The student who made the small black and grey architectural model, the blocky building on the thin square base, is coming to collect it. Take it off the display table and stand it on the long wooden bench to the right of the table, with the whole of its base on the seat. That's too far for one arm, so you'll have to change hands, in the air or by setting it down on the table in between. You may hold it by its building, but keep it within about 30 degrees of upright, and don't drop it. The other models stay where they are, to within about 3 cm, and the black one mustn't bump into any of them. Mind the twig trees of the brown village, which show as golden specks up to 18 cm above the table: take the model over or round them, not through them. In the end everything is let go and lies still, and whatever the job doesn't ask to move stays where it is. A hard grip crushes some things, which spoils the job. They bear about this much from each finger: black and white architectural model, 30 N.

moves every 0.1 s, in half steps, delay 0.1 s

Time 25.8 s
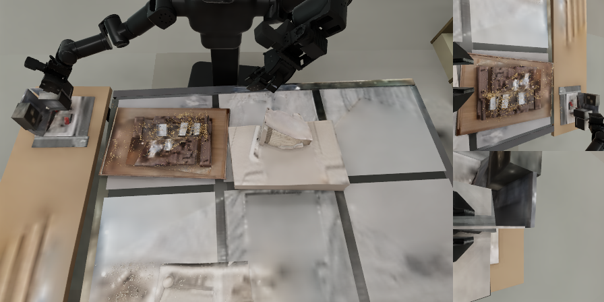C566 R254784465429570496496502600022e369720497 L518665378435576499498500600027e586639454

hold
R512490501500500500515
R524478502500500500515
R544454505500500502511
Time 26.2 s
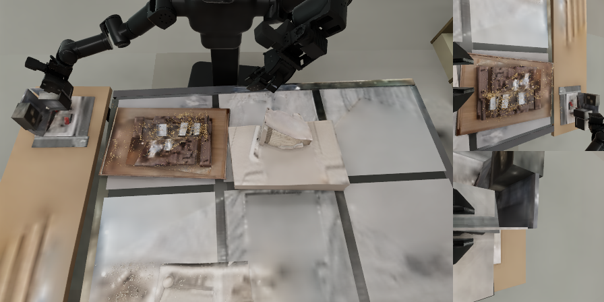C566 R256783465429570496496502600034e372723500 L518665378435576499498500600027e586639454

R558436507
R564426507
R564424507
R548442506
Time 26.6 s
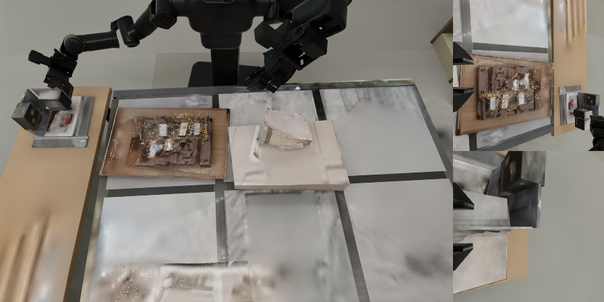C566 R270770466429570496496501600036e378731509 L518665378435576499498500600027e586639454

R532458505
R516480505
R504492502
hold
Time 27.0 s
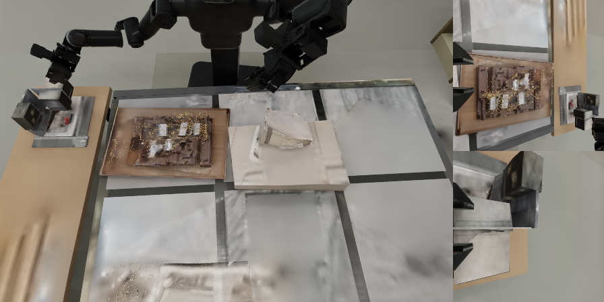C566 R273765466428570495496502600036e381734511 L518665378435576499498500600027e586639454

hold
hold
hold
hold
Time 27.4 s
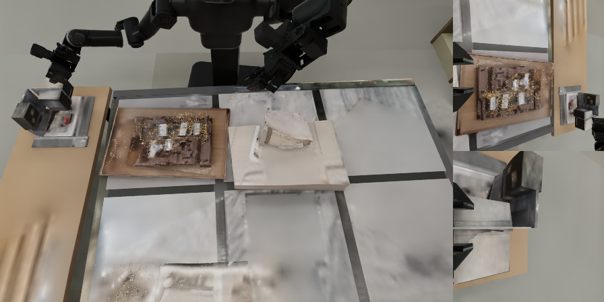C566 R274765466428570496496502600036e381734511 L518665378435576499498500600027e586639454

hold
hold
hold
hold
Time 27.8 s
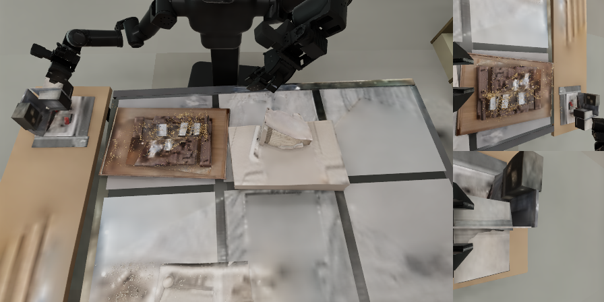C566 R274765466428570496496502600036e381734512 L518665378435576499498500600027e586639454

hold
hold
hold
hold
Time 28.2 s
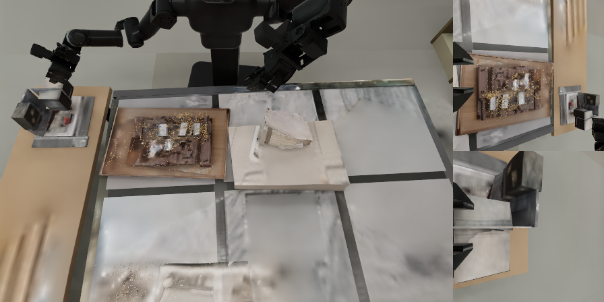C566 R274765466428570496496502600036e381734512 L518665378435576499498500600027e586639454

done
